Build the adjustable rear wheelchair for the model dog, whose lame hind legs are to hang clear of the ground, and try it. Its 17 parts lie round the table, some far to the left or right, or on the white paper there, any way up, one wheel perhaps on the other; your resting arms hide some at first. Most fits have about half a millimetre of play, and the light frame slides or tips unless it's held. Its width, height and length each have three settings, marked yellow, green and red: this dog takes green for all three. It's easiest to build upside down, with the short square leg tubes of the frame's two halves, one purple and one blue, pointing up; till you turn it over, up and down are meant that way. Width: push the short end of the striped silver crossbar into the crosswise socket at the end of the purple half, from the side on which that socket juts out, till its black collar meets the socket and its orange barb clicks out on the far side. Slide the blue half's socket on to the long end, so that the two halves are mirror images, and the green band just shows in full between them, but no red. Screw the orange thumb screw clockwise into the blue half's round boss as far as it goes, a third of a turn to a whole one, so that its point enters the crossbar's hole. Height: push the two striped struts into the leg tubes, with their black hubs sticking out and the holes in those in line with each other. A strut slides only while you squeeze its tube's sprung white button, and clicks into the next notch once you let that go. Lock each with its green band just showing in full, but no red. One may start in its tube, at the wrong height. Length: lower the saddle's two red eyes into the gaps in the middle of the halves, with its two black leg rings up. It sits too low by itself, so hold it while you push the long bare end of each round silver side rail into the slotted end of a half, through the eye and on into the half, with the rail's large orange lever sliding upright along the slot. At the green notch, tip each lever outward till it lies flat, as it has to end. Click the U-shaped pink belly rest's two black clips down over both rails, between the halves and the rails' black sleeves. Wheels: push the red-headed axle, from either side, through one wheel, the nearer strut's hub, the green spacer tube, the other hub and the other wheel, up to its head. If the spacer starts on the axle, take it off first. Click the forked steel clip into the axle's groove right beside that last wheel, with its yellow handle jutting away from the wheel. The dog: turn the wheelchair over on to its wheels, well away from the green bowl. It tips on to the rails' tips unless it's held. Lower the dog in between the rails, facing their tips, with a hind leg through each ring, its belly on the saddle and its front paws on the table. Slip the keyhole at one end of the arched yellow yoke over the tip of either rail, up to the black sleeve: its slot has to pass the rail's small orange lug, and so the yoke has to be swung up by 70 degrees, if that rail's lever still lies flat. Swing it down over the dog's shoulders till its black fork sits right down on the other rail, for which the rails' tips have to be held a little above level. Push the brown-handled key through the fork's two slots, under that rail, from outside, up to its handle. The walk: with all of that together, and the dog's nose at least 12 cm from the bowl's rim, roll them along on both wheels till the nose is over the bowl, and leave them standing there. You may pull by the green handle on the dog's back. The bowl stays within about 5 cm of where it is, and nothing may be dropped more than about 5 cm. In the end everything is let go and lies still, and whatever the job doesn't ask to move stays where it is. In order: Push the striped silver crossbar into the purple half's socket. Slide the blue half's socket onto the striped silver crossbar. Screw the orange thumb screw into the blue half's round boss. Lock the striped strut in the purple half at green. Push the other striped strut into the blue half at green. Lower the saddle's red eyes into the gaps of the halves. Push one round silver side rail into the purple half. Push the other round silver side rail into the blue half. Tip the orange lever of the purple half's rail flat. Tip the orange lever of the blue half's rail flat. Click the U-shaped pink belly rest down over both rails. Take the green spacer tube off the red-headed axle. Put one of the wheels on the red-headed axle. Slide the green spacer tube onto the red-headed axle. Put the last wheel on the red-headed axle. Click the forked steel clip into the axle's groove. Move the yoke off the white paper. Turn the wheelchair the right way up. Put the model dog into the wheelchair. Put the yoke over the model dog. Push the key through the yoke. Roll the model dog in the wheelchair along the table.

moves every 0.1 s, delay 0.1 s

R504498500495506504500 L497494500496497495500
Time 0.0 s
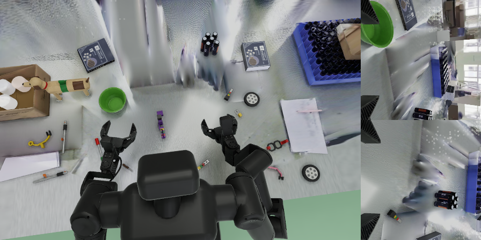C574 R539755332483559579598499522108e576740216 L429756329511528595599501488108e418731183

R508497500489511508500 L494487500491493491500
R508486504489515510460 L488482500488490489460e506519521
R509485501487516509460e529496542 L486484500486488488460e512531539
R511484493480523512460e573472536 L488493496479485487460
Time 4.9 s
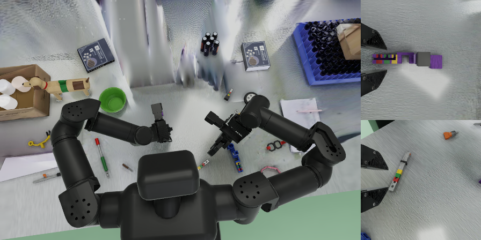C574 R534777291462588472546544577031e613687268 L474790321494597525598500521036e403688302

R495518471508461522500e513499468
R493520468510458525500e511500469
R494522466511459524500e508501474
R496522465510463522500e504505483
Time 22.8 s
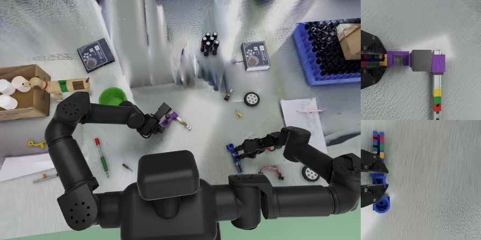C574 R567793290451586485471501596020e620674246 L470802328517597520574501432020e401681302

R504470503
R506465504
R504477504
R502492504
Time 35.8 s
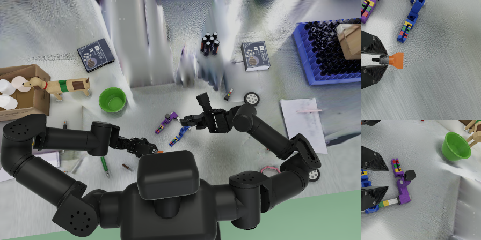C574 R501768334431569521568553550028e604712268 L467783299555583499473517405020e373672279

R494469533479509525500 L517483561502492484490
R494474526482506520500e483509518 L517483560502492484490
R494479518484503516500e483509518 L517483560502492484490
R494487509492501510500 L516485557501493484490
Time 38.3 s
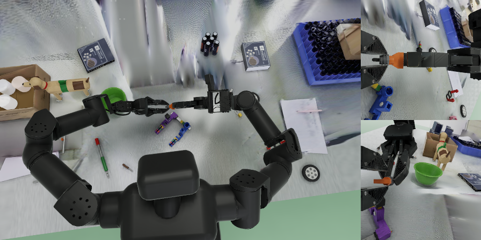C574 R488762345413548510549584525028e592719277 L482767346586548517504526404020e379688284

R493502501
R499500503501500500473
R499500502501500500473
R500500501500500500482
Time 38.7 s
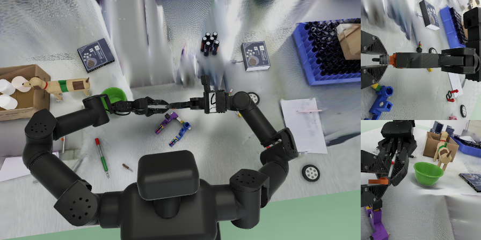C574 R487763346413548510549584525008e590720278 L482767346586549517504526404020e379688284

R499499501500500500492
R499499501500500500493
R499499500500500500493
hold
hold
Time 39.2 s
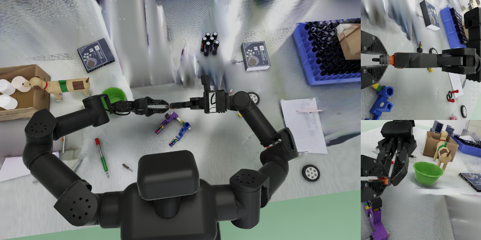C574 R487763346413548510549584525008e590720278 L482767346586549517504526404020e379689284

L501500499500501500516
L501500499500501500516
L501500499500500500513
L499501500500500500506
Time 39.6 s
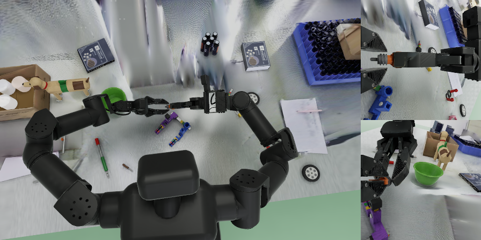C574 R487763346413548510549584525008e590720278 L483767346586548516504526404033e379689285

L498501501
L498502501
L499502501
L499502500
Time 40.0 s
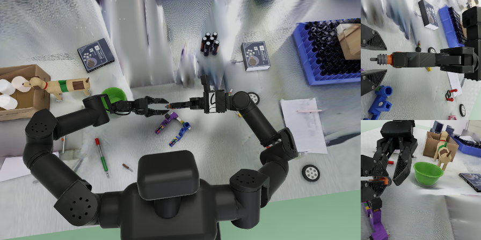C574 R487763346413548510549584525008e590720278 L482767346586548516503526404035e378688284

L499501501
hold
L492497500
L486494498
L481491498
L482491498
L484492499
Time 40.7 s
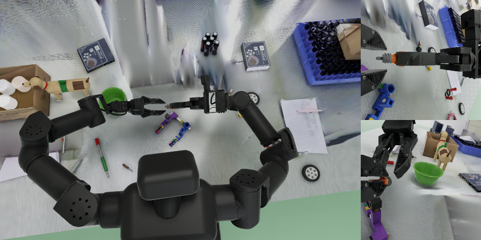C574 R487763346413548510549584525008e590720278 L476763344586548516504526403035e375687281

L487493499
L489494499
L491496499
L492497499
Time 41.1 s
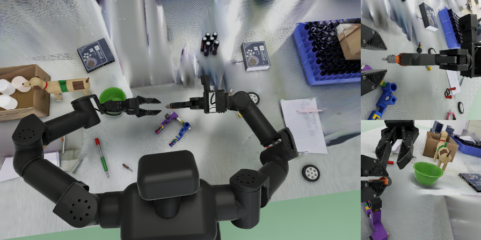C574 R487763346413548510549584525008e590720278 L472761344586548516504526404035e372685278

L492497499
L492496500
L492497500
L494498500
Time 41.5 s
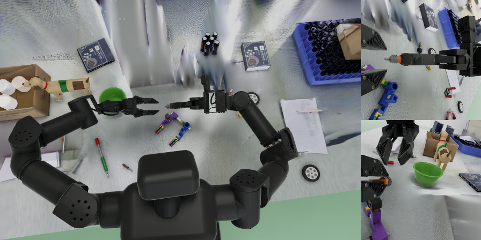C574 R487763346413548510549584525008e590720278 L470760343586548516504526404035e371685276

L496499500
hold
hold
hold
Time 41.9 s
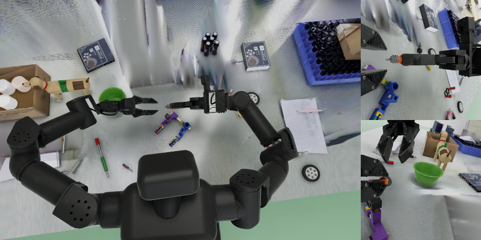C574 R487763346413548510549584525008e590720278 L469759343586548516504526404035e370684275

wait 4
R501498499507496498493 L501513489495493503500
R501496499514491496493 L502525478490486505500
R502495498517489495493 L502539468486478506500
R503496498517489494493 L500549467484471507500
R503498496516488494493 L499556462483467506500
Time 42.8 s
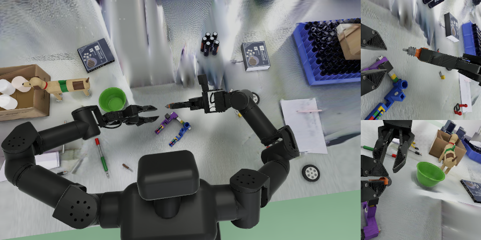C574 R487762345415552509549572550008e591718279 L468775335572560534535511407035e368686271

R503498496517488494493 L499558462485466505500e504532496
R504499496518488493493 L498550468488471503500e507535498
R504499496518487493493 L498539475492475501500
R504499496519485493493 L500520488496487501500
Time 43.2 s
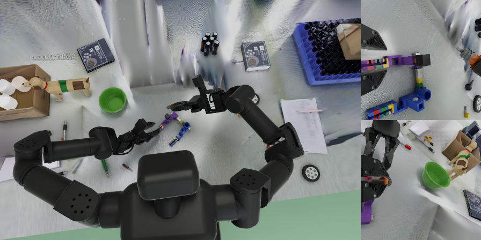C574 R488761344419557508543551575008e594714280 L465794326548570553573502432035e369695270

R504500496521484492493 L504507491498498500500
R505501495523481491493
R506502494524479491493
R507504495525477491493
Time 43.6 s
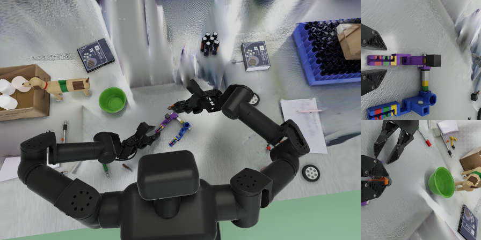C574 R489761343424564508524517596008e597710280 L466796323547571553574501433035e371698270

R507505495525476490493
R508506496525475489493
R508505496525473489493
R508506496524472490493e503496499
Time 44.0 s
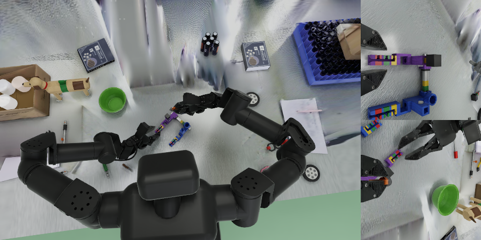C574 R491762342431572506485477596008e600705280 L466796323547571553574501433035e371698270

R509506498524472490493e501498500
R509507498523472490493
R509507497523470489493
R509506499522469490493
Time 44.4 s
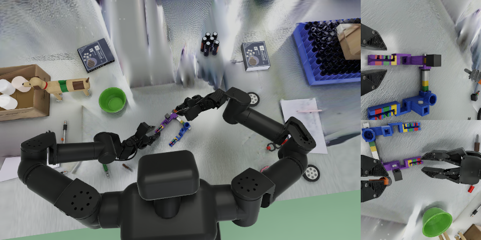C574 R494765340440580506442452566008e599703282 L466796323547571553574501433035e371698270

R507506499521469490493
R507506500521468490493
R506506498520467490493
R506506499519467491493
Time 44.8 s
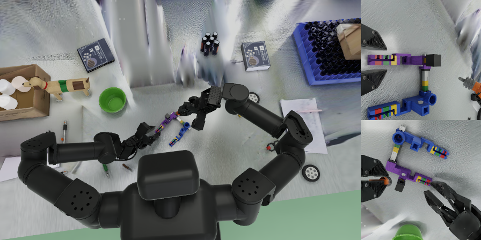C574 R496767338450586504415450514008e595701287 L466796323547571553574501433035e371698270

R505505499518466491493
R505505499517465491493
R504504498516465491493
R504505498515464491493e477497518
